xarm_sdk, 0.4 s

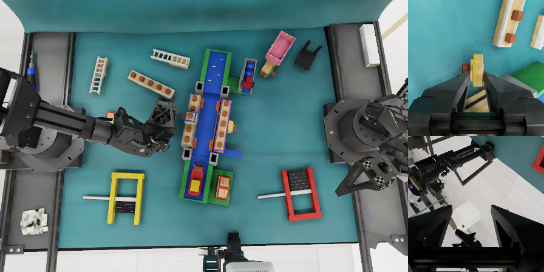R -167 -284 261, -43 68 -60, 6 -64 -77, 49. L 62 107 44, 59 -13 -80, 78 -18 60, 15. Camera -164 7 800, 21 0 -98, -2 -100 0
right.set_servo_cartesian([-166.6, -284.2, 260.9, -127.9, 13.6, 22.0])
right.set_gripper_position(647)
left.set_servo_cartesian([62.2, 107.1, 43.6, 142.8, -0.4, 77.2])
left.set_gripper_position(194)

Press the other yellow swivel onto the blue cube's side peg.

right.set_servo_cartesian([-166.5, -284.1, 261.0, -127.9, 13.6, 22.0])
right.set_gripper_position(650)
left.set_servo_cartesian([55.2, 146.9, 80.0, 144.4, 0.5, 55.6])
left.set_gripper_position(0)
